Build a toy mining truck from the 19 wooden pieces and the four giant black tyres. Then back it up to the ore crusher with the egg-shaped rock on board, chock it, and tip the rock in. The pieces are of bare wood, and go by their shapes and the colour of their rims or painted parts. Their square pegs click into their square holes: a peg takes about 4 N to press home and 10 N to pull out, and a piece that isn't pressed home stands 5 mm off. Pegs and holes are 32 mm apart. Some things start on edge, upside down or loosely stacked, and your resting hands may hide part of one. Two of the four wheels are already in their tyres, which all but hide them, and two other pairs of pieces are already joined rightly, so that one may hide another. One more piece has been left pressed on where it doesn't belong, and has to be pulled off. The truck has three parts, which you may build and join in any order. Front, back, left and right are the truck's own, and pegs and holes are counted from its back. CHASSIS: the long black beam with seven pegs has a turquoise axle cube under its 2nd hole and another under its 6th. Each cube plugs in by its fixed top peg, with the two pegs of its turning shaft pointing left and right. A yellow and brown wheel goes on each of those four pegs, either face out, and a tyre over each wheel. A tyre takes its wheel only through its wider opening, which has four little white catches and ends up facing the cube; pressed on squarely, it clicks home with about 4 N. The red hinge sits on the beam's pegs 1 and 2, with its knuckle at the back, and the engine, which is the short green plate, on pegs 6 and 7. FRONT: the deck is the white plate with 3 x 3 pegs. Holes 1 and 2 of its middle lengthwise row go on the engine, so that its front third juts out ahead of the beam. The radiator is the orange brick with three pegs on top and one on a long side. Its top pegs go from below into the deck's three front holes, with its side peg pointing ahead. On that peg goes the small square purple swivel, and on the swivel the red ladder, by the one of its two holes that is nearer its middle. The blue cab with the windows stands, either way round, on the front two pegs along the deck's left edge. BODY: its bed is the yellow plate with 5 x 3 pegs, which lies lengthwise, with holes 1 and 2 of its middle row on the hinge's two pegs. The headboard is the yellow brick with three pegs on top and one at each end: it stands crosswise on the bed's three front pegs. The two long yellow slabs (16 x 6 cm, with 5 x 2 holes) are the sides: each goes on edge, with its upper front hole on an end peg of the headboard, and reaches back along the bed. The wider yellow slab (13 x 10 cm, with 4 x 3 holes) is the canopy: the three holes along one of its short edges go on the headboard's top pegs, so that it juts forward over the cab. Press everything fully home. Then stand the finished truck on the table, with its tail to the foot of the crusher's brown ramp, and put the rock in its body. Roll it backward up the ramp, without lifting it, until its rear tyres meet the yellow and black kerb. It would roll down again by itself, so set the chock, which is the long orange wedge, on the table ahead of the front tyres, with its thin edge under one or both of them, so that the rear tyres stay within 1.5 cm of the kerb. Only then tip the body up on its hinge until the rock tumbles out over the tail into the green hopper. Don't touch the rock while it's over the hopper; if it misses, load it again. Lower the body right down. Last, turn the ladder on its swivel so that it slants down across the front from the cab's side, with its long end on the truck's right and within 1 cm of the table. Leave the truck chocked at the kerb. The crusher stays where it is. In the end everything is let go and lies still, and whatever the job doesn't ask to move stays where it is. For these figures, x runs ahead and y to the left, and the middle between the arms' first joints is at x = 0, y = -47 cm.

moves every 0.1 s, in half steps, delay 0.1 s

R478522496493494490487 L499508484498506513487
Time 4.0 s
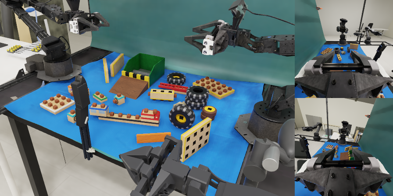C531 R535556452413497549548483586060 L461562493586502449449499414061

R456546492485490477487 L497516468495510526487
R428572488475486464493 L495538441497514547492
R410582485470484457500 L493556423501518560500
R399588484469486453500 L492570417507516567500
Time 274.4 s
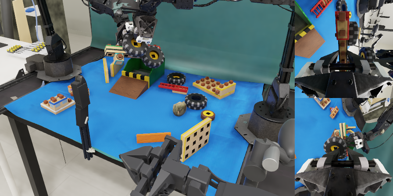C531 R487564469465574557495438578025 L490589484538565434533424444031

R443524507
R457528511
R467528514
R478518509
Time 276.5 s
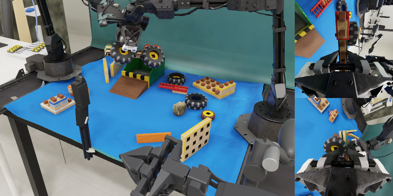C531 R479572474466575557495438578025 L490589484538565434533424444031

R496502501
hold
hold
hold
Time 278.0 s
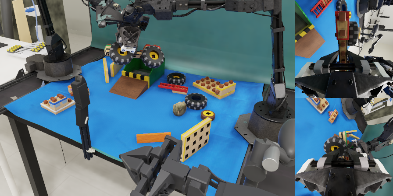C531 R478573475466575557495438579025 L490589484538565434533424444031

R501504504
hold
hold
hold
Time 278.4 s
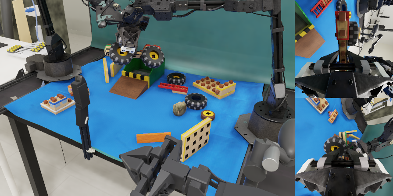C531 R477574475465575557496438579025 L490589484538565434533424444031

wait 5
R497504505
R493508506501500502490
R493510511
R493514511
R493516512
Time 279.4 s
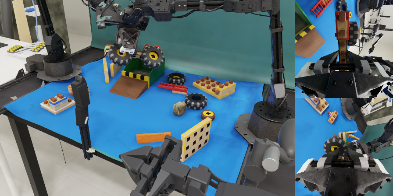C531 R476575476464574557496438578025 L489589484537565434532424443031

R493518512
R495516512
R497514509
R498512509 L502496499
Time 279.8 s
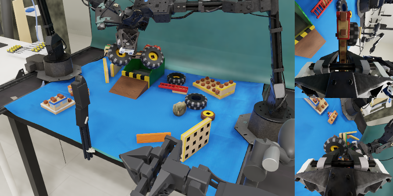C531 R476575477464574557496438578025 L489589484537566434531425442031

R498514507 L502496499
R502506501 L501496498
R507496494 L501496498
R507498494
R505500494
R503500497
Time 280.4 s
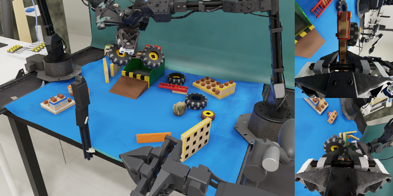C531 R476575476464574557496438578025 L490589484538565434533424444031

R501500496
R501500496
R503502495
hold
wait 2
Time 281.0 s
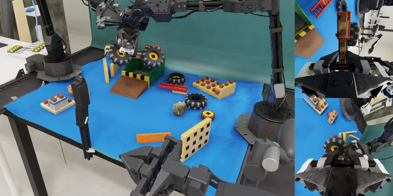C531 R477575476465574557497438578025 L490589484538565434533424444031

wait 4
R500502500500502500519
R500502500500502500519
R500500500500500500516
hold
hold
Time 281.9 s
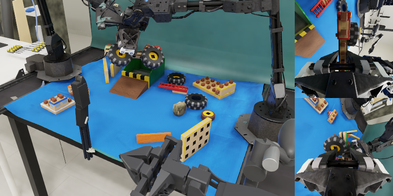C531 R477575476465574557497438579043 L489589484537565434533424444031

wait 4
R509476483
R519452465
R517456468
R509468481
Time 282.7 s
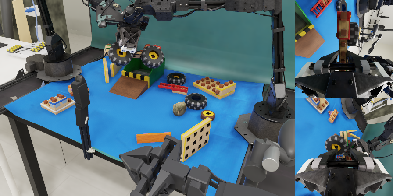C531 R479572473466575557497438579043 L490589483538565434533424444031

R505482494 L498504501
R504486501 L501504502
R504486499 L498504501
R504486501 L498504501
R502486499
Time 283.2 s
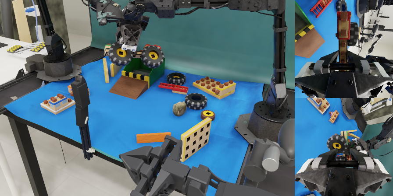C531 R479570472465575557497438579043 L490589483538565434533424444031

R502492499
R500496500
hold
hold
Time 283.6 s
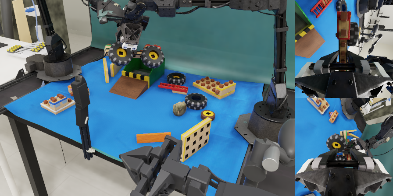C531 R479570472465574557497438579043 L490589484538565434533424444031

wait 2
R498506492
R498514486
R494528473501502498500
R494540466
R494540479
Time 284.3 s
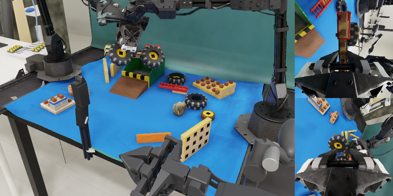C531 R479571468465573558498437578043 L490589484538565434533424444031

R494538493
R495536506
R496538514
R496540516498504494500
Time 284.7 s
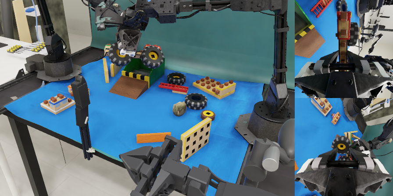C531 R477573467464573558497437577043 L489589484538565434533424444031

R499542517498504494500
R499540517499504496500
R499538517
R499542517498504494500
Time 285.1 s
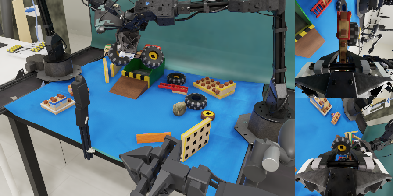C531 R477575469464573559498437577043 L489589484538565434533424444031

R499542517498504494500
R500536513
R501532510
R504528507496502495500
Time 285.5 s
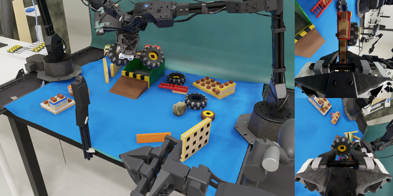C531 R477577469464573559498436577043 L489589484537565434533424444031

R503524503496502495500
R508506493
R514492483 L502496499
R511486480
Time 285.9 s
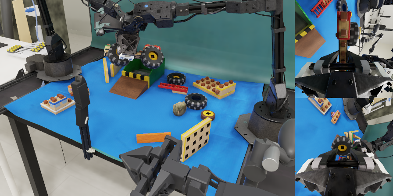C531 R478577469467574558497437578043 L489589484537565434533424444031

R507480481
R502480487
R500482492
R498484494
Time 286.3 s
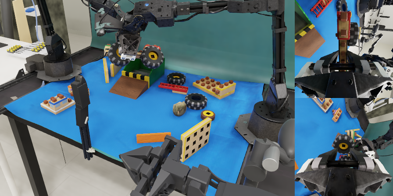C531 R479577467468575558497438578043 L489589483537565434533424444031

R498482494
R499488496
R497492497
R498496501
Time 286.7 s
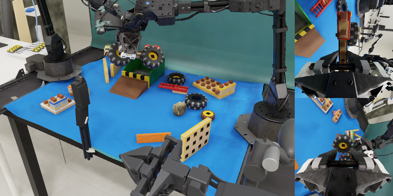C531 R479575467467574558497438578043 L489589483537565434533424444031

R500498500
hold
hold
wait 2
R498504501500500500469
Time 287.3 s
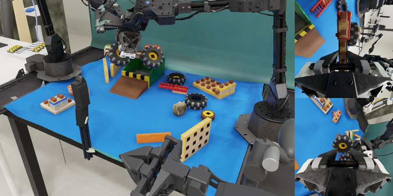C531 R479575466467574558497438578043 L489589484537565434533424444031

R499506502500502500469
R497508503500502500482
R495508506
R495510506
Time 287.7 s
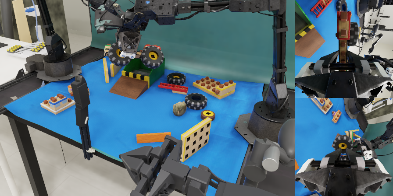C531 R478575467467574558497437578013 L489589484537565434533424444031

R494512508501502498500
R495516510
R493518511
R493524511
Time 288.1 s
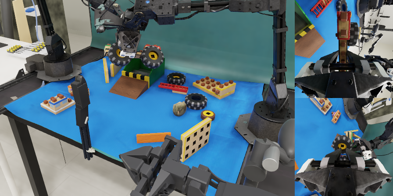C531 R478574467467574559497437578013 L489589484537565434533424444031

R491524511
R491526513
R493526517
R495528518
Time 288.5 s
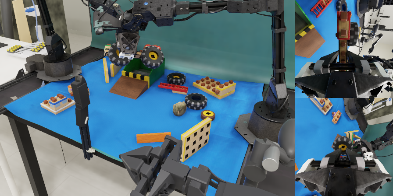C531 R477576467466574559497437578013 L489589484537565434533424444031

R496530520
R496528520
R498530520499504496500
R498530520
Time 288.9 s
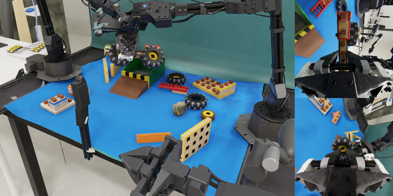C531 R476578469467574559497437578013 L489589484537565434533424444031

R498530520
R498530520
R497530518
R499530519
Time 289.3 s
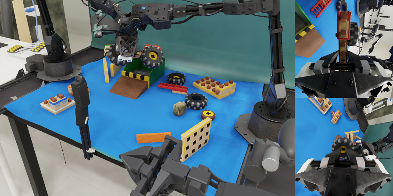C531 R476579470466574559497437577013 L489589484537565434533424444031

R501532516
R503530516499504496500
R505530517499504496500
R505530517498504494500
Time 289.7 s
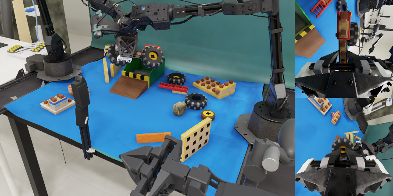C531 R475579470465573559497437577013 L489589484537565434533424444031

R505530515498504494500
R505530515498504494500
R506524513499504496500
R505520511
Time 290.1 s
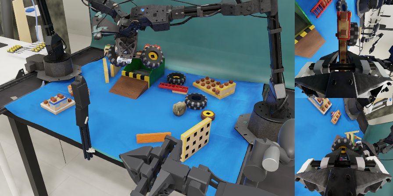C531 R475580471466573559497437577013 L489589484537565434532424443031

R505516509
R505516509
R505516509
R505516509
R505516509
R505516509
R505516509
R505516509
R505516509
R505516509
R505516509
R505516509
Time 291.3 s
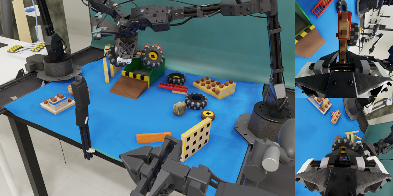C531 R475580471466573559498437577013 L489589484538565434532424443031

R505516509
R509498495
R513482481499500498500
R515464473
R516452462501498502500 L498502499
R509458468 L496504501505504496490
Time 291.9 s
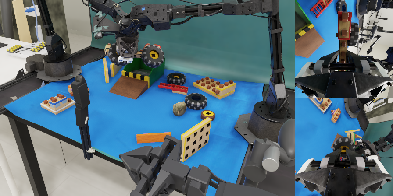C531 R477579469469574559498437578013 L490588483538564433535423447031

R502464472502494506500 L496506501507506496490
R499476484501496504500 L499506502506504498490
R500478485 L499504502
R500478485
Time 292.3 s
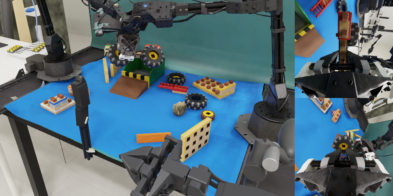C531 R478577468468574559498437578013 L489589484538565434534424444031

R498478486
R498482488
R498490492
R499494496
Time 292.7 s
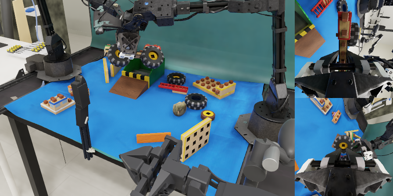C531 R478575466467574559497437577013 L489589484538565434533424444031

hold
hold
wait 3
R527492492497508503530
R554482484493514504530
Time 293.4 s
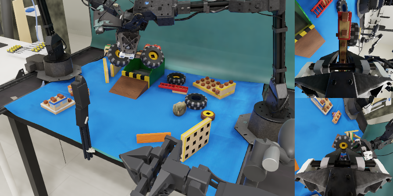C531 R479574466467573559499437578025 L489589484538565434533424444031

R596496478483534505518
R625516477473552506500
R636542480464566507500
R638556486461572508500
